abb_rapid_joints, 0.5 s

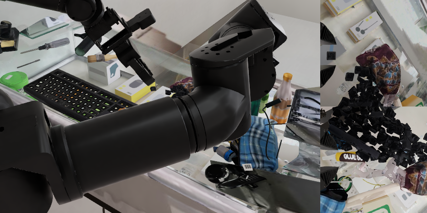R joints -103 -37 106 -67 -53 55 59, 584 -244 56, 5 30 -95, 82 -56 -14, 28. L joints 71 166 54 -62 115 37 -4, 654 37 44, 41 -35 -84, -66 -75 -1, 35. Camera -152 -551 667, 67 45 -59, 56 -83 0
T_ROB_R: MoveAbsJ [-102.7,-36.9,105.9,-66.9,-52.8,55.4,58.6], vmax, fine, tool0;
T_ROB_R: g_MoveTo 27.7;
T_ROB_L: MoveAbsJ [70.8,165.8,53.7,-61.8,114.9,37.1,-3.8], vmax, fine, tool0;
T_ROB_L: g_MoveTo 35.1;

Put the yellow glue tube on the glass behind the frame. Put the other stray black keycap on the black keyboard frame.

T_ROB_R: MoveAbsJ [-100.8,-36.5,105.1,-66.4,-53.9,55.2,56.7], vmax, fine, tool0;
T_ROB_R: g_MoveTo 28.2;
T_ROB_L: MoveAbsJ [73.6,164.7,57.2,-61.9,111.7,38.0,-2.8], vmax, fine, tool0;
T_ROB_L: g_MoveTo 34.2;
